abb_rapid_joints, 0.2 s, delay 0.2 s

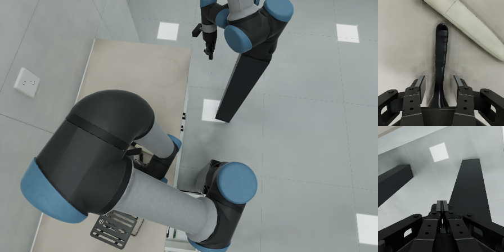R joints -219 -50 157 -176 -86 -34, 221 -313 421, -23 29 -93, -14 -95 -27, 1. L joints -190 -44 142 -192 -94 50, 377 382 400, 4 -7 -100, -87 -49 0, 38. Camera 134 373 1371, 8 -26 -96, -95 -30 0
T_ROB_R: MoveAbsJ [-219.3,-49.7,157.3,-176.2,-85.5,-34.1], vmax, fine, tool0;
T_ROB_R: g_MoveTo 1.1;
T_ROB_L: MoveAbsJ [-190.2,-43.8,142.3,-191.6,-93.6,50.0], vmax, fine, tool0;
T_ROB_L: g_MoveTo 38.1;

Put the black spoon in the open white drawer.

T_ROB_R: g_MoveTo 0.0;
T_ROB_L: MoveAbsJ [-190.1,-43.3,142.1,-191.8,-93.6,50.1], vmax, fine, tool0;
T_ROB_L: g_MoveTo 34.1;
